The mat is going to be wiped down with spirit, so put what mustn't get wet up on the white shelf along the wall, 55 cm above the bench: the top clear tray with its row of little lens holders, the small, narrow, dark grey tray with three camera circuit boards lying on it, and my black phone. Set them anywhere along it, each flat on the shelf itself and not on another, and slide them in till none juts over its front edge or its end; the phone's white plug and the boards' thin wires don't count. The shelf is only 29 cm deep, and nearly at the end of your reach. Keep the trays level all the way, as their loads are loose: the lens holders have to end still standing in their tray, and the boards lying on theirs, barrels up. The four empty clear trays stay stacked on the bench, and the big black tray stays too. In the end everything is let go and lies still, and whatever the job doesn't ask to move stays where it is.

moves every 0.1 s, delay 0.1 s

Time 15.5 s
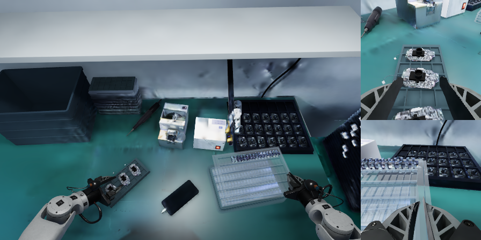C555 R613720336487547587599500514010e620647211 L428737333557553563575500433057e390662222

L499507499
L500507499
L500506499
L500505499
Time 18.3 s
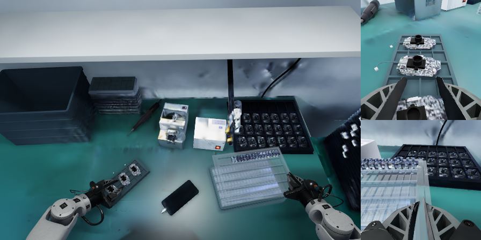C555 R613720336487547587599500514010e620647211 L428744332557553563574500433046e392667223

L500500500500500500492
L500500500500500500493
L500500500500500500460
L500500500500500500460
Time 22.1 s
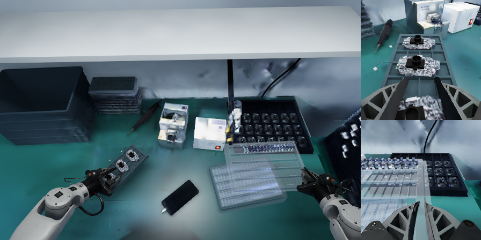C555 R622705336496548588600500505010e616652202 L430720339551553568580499441043e387655221

R506483502501502500490 L503487504
R506484501501502499490 L503487505500498500490
R504489501 L502491503
R505489501501501500490 L502490503501498500490
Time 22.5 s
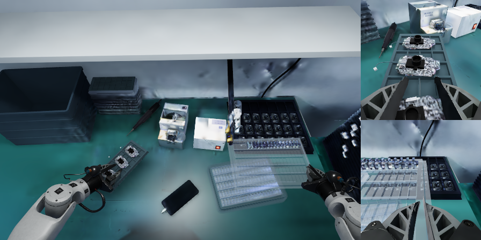C555 R625700337498548588600500502010e615652201 L431715341548554569582500443043e387654220

R506487500500502500490 L502489504
R507484501501502500490 L503487505500498499490
R506483502501502500490 L502486506500497500490
R506485501 L502485506
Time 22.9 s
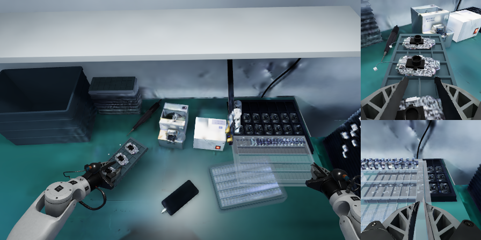C555 R628695337500548588600500499010e615652201 L432711342546554571584500446042e387654220

R506483501501502499490 L503485506501498500490
R507484501501502500490 L502485506
R506483502501502500490 L503484506501498500490
R505488501 L502489504
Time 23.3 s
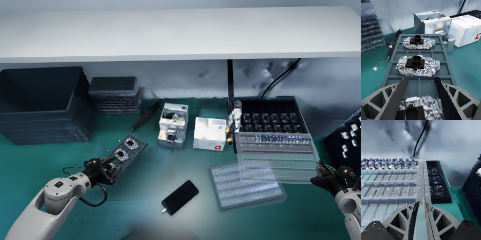C555 R630690337503548588600500496010e615652200 L433705344544554572586500448042e387654220

R505488501501501499490 L503489504501498499490
R505486501501502500490 L501488504
R506483502 L502485505500498500490
R506483502501502500490 L502484505500497500490
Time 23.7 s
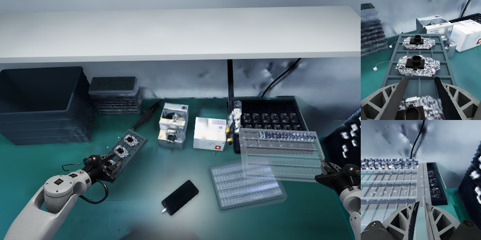C555 R633686337505548588600500494010e615652200 L433701346542554573587499451042e387654221

R507484501 L503483505
R507483501501502499490 L502484505501498500490
R506483501501502499490 L502485506501497500490
R506483502501502500490 L503484505
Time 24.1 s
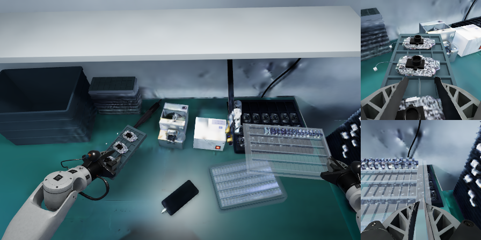C555 R636681337508548587600500491010e615652201 L434695347539554575589499454042e387654222

R504487502e500507503 L502489504501499500490
R503487502501502499490e500508504 L501489504501498501490
R503486501500503500490 L502487503500498501490
R501483502 L503484503500498500490
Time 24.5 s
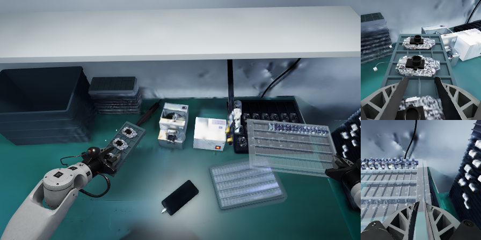C555 R637676337511548587599500487010e615654202 L435691349537554576590500456042e387654223

R502480503501502499490 L502483504501498500490
R503481503501503499490 L502484504501498500490
R501482503 L502484504501498500490
R501481503501502500490 L502483503501498500490
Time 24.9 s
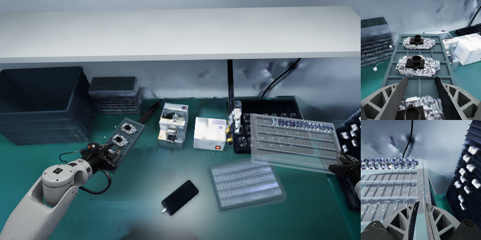C555 R638670337514548586599500484010e615654203 L435685350535554577591500459042e387653224

R503482502501503500490 L502483503501498500490
R501486502 L502488503
R498486502 L502488502501498500490
R495485503 L501487502
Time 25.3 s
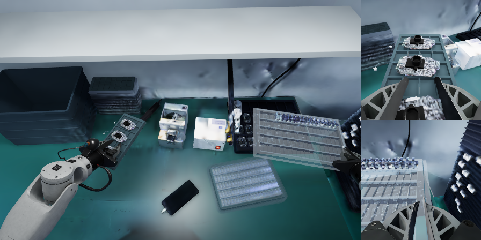C555 R639665338516548586598501481010e616654205 L436679351533553578592500462042e386653226

R494481504 L502484502500498500490e497491505
R495482503 L501483502e497489505
R496482503 L502484501501498501490
R495482503 L501485502
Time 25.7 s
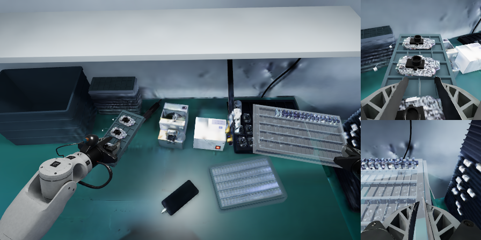C555 R638660338516548586598501481010e617654207 L437674351530554579594499465042e386650227

R495482504501501499490 L502484502501498500490
R495482504 L501484502500497500490
R495487503 L502488501e498488504
R494487502 L501487501e498488503
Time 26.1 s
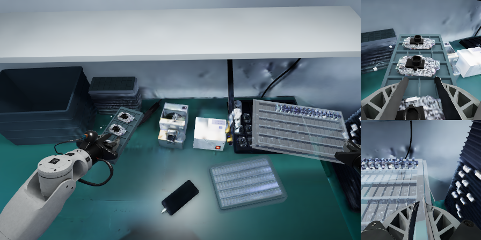C555 R636655339517548586598500480010e618653210 L438668352528554580595499468042e385648229

R492487503 L501488500500498501490
R490484504 L501487500
R490485504 L502485500501498501490
R490485504 L501484501
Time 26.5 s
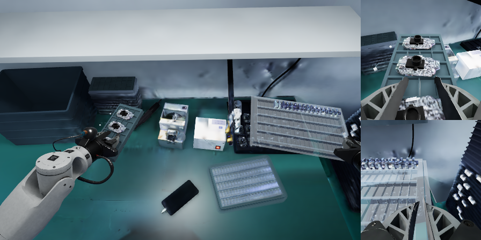C555 R633650340517548586598500480010e619652212 L438663352526554580595499470042e384644230

R490485503 L502484500501498500490
R490485503 L501483501
R490485504 L501483501501498500490
R493489503 L500488501
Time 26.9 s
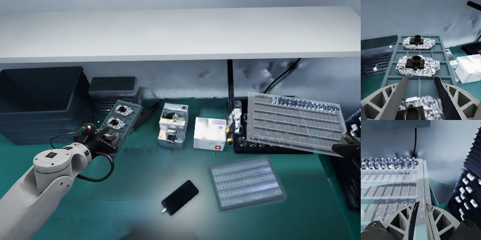C555 R629646341517548586598500480010e621651214 L439657352523554581596499473042e384641232

R493489503e502503508 L501488500500498501490
R491488503e502503510 L501486500
R487486504 L501482501501498501490
R488486504 L500483501
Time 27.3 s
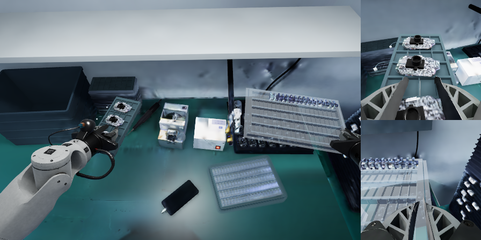C555 R626642342518548586598500480010e622651218 L439653351521554581597500475042e383637233

R489487504 L501483500501498500490
R490486504 L500483500501497500490
R490486503 L501483501
R490485503e503499511 L502483501501498500490
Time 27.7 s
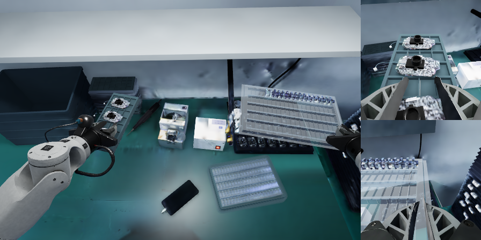C555 R622638343517548586598500480010e623649221 L440647351519554582598500478042e383633235

R493489503e502502510 L500488501
R491490504 L499488501501498500490
R490489503501498500490 L499486501500497500490
R489487504 L500482501
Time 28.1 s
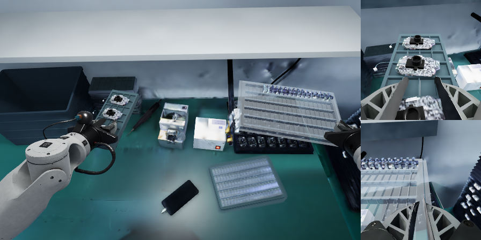C555 R619634344517548586598500480010e624648224 L441642351517554582598499481042e383629236

R490486504 L501482501501498501490
R491486504 L500483501501497500490
R491486503501499499490 L500483501
R491487504e502496512 L500483501501498500490
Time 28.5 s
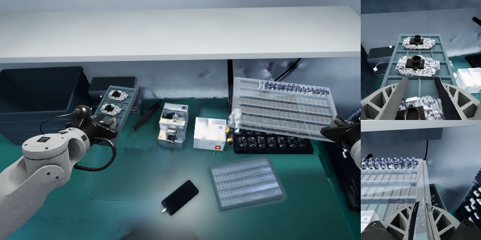C555 R614630345516548587598500482010e624645227 L441636351514554583599499483042e384623237

R491486504500499500490e502495512 L500483501501497501490
R493490503 L500487501
R495490503 L500487501501498500490
R493490503501499500490 L499486501
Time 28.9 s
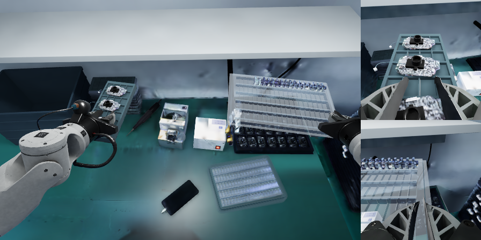C555 R611626347514548587599500484010e625642231 L442631351512554583599500486042e385618238

R490487504501498500490 L500483501501497500490
R491486504501498500490 L499483500501497500490
R492486504 L501482500501498501490
R492486504501499500490 L500482501501497500490
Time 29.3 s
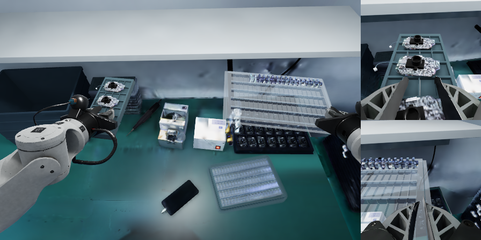C555 R607622348512548587599500486010e625639233 L442626351510554584599500489042e386614238

R491486504501498500490 L500483501
R491486504 L500483501500498500490
R494490502 L499488501
R494490503501498500490 L500487502501498501490
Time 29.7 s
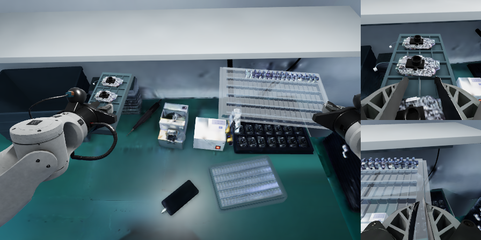C555 R603618349510548587599500488010e626635236 L443620351507554584600499492042e388609239

R493488505 L500486503501497500490
R492486506500498500490 L500483504501496500490
R491487505 L500483505501497500490
R492487505501499500490 L500483505501497501490
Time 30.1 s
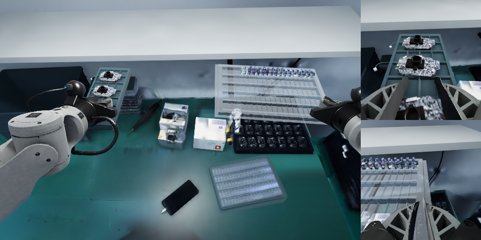C555 R600615351508548587600500491010e625631238 L443615352504554584600500495042e390603240

R491487506501498500490 L500484505500497500490
R491487506 L501484504500497500490
R491486506501498500490 L500483504501497500490
R494489504 L500487503
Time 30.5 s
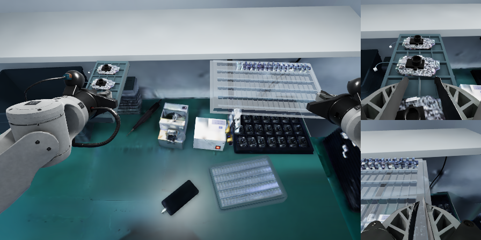C555 R596611353506548587600500493010e625626241 L444609353501554584600500499042e393597241

R496491506 L499490507501498500490
R494491509501499500490 L499491511
R493491511500498500490e497483502 L500491513
R494492511e497481501 L500491514
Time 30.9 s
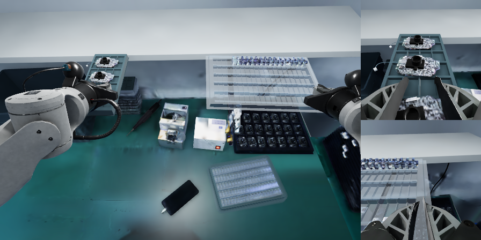C555 R593608356504548588600500496010e624622243 L444605356500553585600500501042e396594242

R497490511501499500490 L500491514500498500490
R495490511 L500492514
R495492511 L500492513
R493493512500499500490 L499492513
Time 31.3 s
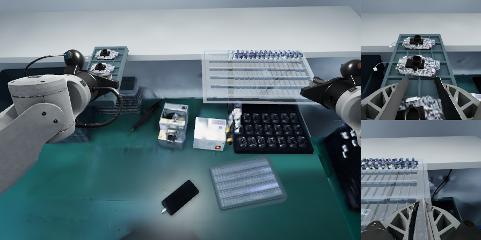C555 R590605360502547588600500497010e623616245 L444602361499554584600500502042e399590245

R496495508 L499494510
R499497509 L499497511
R499497513 L499498514
R498497515500499500490 L499499516
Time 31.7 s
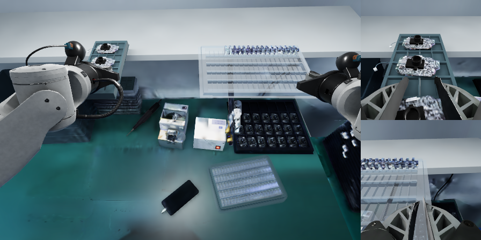C555 R588603364501547588600500498010e621612247 L444600365499553585600499502042e401588248

R499498515e494484503 L499500516
R499498515e493483502 L499500516
R500496514 L498499516
R500496515 L498499515
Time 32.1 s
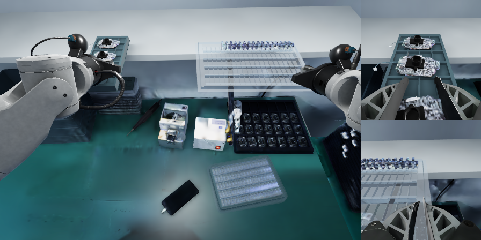C555 R587603370500548588600500500010e619607249 L444600371499553585600499502042e404586251

R499497515 L499500515
R500498511 L499500511
R500499511 L499500512
R500499513 L498499514
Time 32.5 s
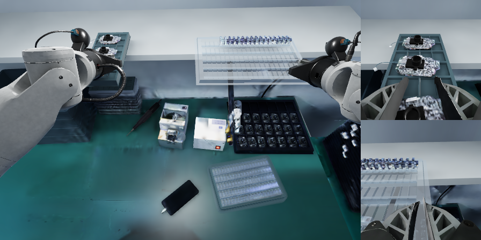C555 R586602375500548588600500499010e617603252 L444600376499553584600499502042e406585255

R500500515501499500490e492487504 L498501516
R501499515e492486504 L499501516
R504499514 L499501516
R502498515 L499501516
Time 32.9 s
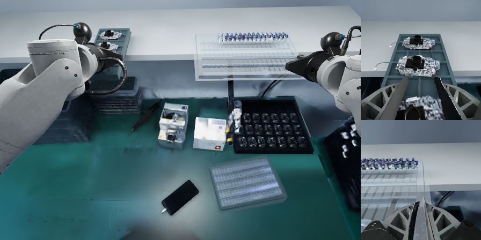C555 R585602381499547588600501501010e614600254 L444600382499553585600499502042e409585259

R501500516 L498501516
R501500515 L498501515
R500499510 L498500510
R500498511e492490505 L499500511
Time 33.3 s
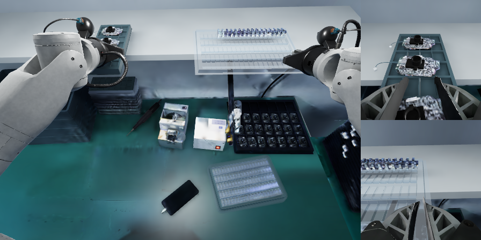C555 R585603386500548588600500500010e611597257 L443600388498554584600499502042e412585263

R500498514e490488507 L499500514
R502499514 L499501516
R502499515500500500490 L498502516e512496509
R501500515 L499501516e513496508
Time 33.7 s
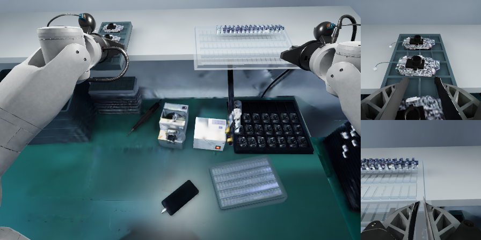C555 R585603391499547588600501501010e608594260 L443600393499553584600499502042e414585266

R501500515 L497501515
R500499515 L498501515
R499498516 L497502516
R500497511 L497501511
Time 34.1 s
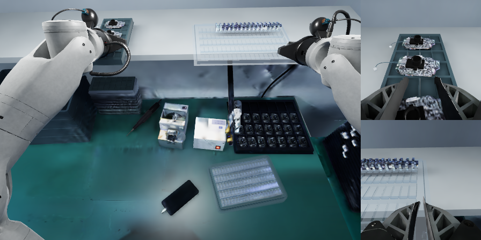C555 R585604397499548588600500501010e604593265 L443601399499553585600499502042e419584270

R500498511e491494506 L498502511
R500498513501499500490e489493508 L499502514
R501500514 L499503516
R503501515 L499503515
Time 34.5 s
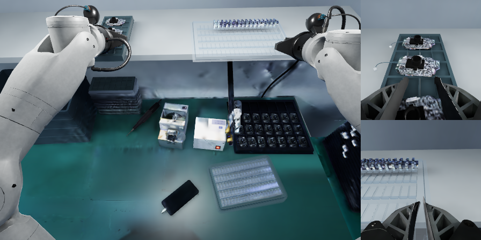C555 R584603402498547588600501502010e601591268 L443601404499553585600499502042e422585274

R501502516 L498502515
R501501515 L498503515
R501500515 L499503516
R500499516 L499503516e517503511
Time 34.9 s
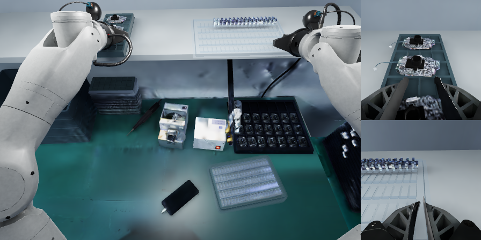C555 R584605408498548588600500502010e597591273 L443602410499553585600499502042e426587279

R500499511 L499502511
R500500510 L497502509
R500500512 L498502510
R499501513 L497503511
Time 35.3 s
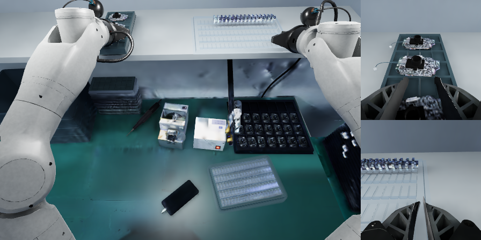C555 R584605413498547588600500502010e593592277 L443603414499553585600499502042e431588282

R500500512 L497503510
R501500511 L497502509
R500500510 L498502509
R500500509e488500509 L498502508
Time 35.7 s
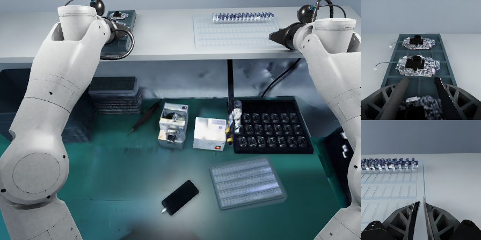C555 R584606417498547588600500502010e589593282 L443603418499553585600499502042e434590286

R499500508e489499508 L498502507
R502499507 L497502506
R502499507 L497502506
R501500506 L497502505
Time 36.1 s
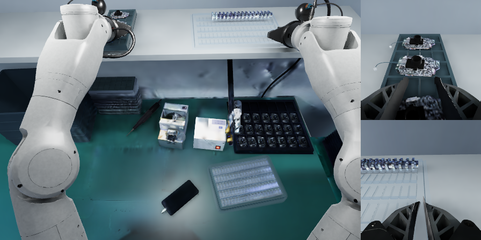C555 R584607420498547588600501502010e586593284 L443604420499553585600499502042e437592288

R501501505 L497501505
R501500503 L497500503
R500501502 L497502502
R500501502 L498503502
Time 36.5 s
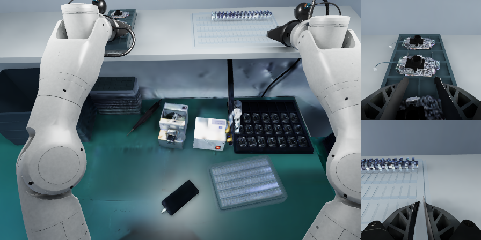C555 R584607422498547588600501502010e584595286 L443605421499553585600499502042e439594290

R500502503 L498503503e505498500
R500502503 L497503503e505498500
R500502502 L496501502
R500502502 L497500502
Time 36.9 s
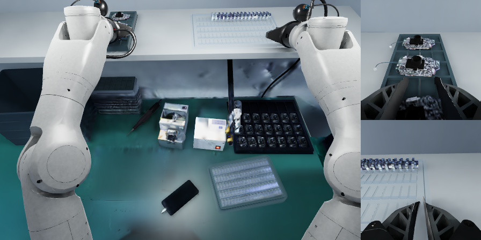C555 R584609423498547588600501502010e584595287 L443607422499554584600499502042e440594291

R500502502 L498502502
R500503502 L498503502
R500502502 L497503502
R500502502 L497503502
